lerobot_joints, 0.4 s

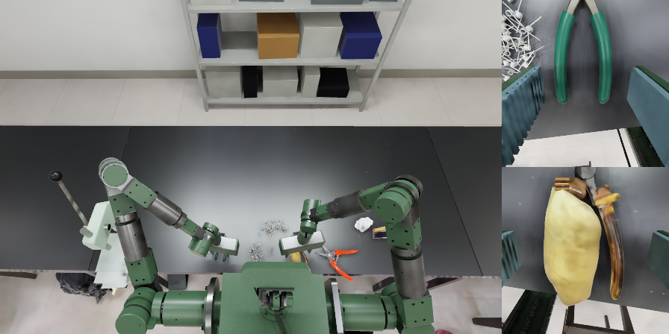R joints 50 105 -44 -114 143 32 65, 235 -114 44, 0 1 -100, 22 -98 -1, 86. L joints -48 82 32 -143 -109 42 -104, 228 190 39, 1 0 -100, -16 -99 0, 55. Camera -89 38 1206, 52 3 -85, 2 -100 -2
{"right_j1.pos": 50.1, "right_j2.pos": 105.1, "right_j3.pos": -43.8, "right_j4.pos": -114.2, "right_j5.pos": 143.2, "right_j6.pos": 32.5, "right_j7.pos": 64.9, "right_grip.pos": 100, "left_j1.pos": -47.7, "left_j2.pos": 81.7, "left_j3.pos": 32.0, "left_j4.pos": -143.5, "left_j5.pos": -108.9, "left_j6.pos": 41.6, "left_j7.pos": -103.7, "left_grip.pos": 64}

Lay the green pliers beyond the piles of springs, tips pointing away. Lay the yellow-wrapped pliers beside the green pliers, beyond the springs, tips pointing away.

{"right_j1.pos": 46.7, "right_j2.pos": 107.1, "right_j3.pos": -44.9, "right_j4.pos": -114.0, "right_j5.pos": 138.5, "right_j6.pos": 30.2, "right_j7.pos": 69.1, "right_grip.pos": 93, "left_j1.pos": -44.4, "left_j2.pos": 83.0, "left_j3.pos": 35.1, "left_j4.pos": -144.6, "left_j5.pos": -100.5, "left_j6.pos": 40.1, "left_j7.pos": -108.7, "left_grip.pos": 55}
